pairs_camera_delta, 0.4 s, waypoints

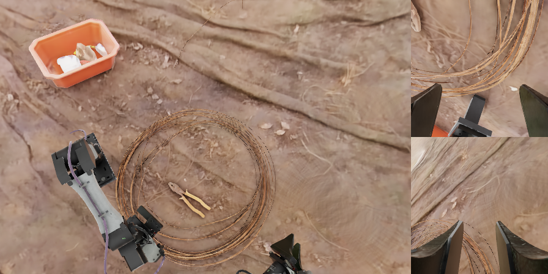R 273 324 1077, 73 -62 27, 55 78 30, 36. L -231 296 1213, 21 14 97, -63 77 3, 86. Camera 1381, 0 -36 -93

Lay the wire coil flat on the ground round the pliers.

R: position x=+0 y=+0 z=+0 rotation rx=+0.0 ry=+0.1 rz=+0.0 grip=-1 | L: position x=+7 y=+13 z=-17 rotation rx=-4.4 ry=+1.9 rz=+0.8 grip=+1
